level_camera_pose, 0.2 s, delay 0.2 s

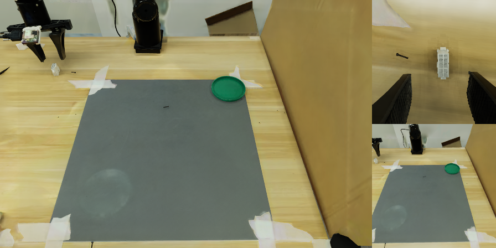R -346 409 532, 6 97 -24, -99 3 -13, 44. Camera 458, 1 80 60, 100 -1 0
R413602383506597476401503487044

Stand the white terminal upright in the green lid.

R413607381505597475401502486045
